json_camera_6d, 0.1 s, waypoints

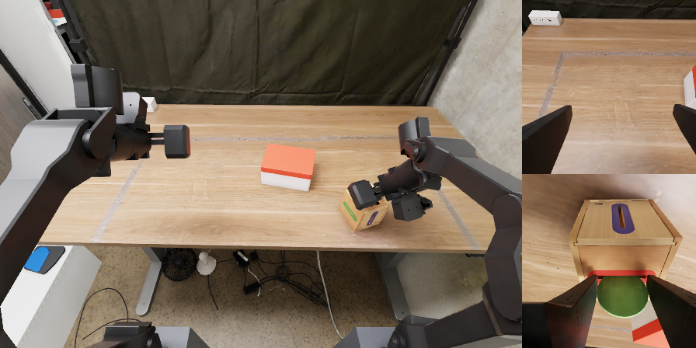R 289 56 645, -12 37 92, -95 23 -21, 39. L -228 -67 533, 0 -14 99, 100 -2 0, 86. Camera 618, -1 -68 -73
{"right": {"position": [0.289, 0.056, 0.645], "rotation": [0.293, 0.898, -0.329, -0.949, 0.232, -0.213], "gripper": 0.039}, "left": {"position": [-0.228, -0.067, 0.533], "rotation": [-0.015, -0.991, -0.136, 1.000, -0.015, -0.003], "gripper": 0.086}}

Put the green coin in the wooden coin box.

{"right": {"position": [0.289, 0.054, 0.645], "rotation": [0.291, 0.900, -0.324, -0.950, 0.231, -0.213], "gripper": 0.055}, "left": {"position": [-0.229, -0.068, 0.533], "rotation": [-0.016, -0.990, -0.139, 1.000, -0.016, -0.002], "gripper": 0.086}}
